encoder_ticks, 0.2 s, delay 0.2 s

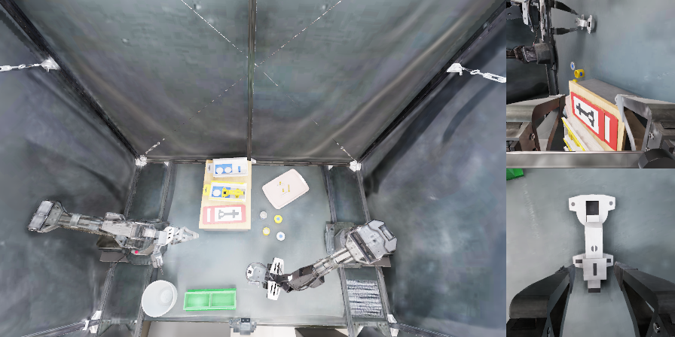R joints 29 12 30 -35 33 68, -139 -80 31, 12 42 -90, 97 -22 3, 39. L joints -5 -59 70 14 25 73, -6 222 179, 0 -81 -58, 0 58 -81, 62. Camera -164 1 1135, 44 -2 -90, 1 -100 3
2383,2184,2392,1651,2425,2820,39,1986,1382,2839,2212,2334,2882,62

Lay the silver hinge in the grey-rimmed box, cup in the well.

2405,2177,2437,1430,2383,3040,40,1986,1382,2839,2212,2334,2882,62
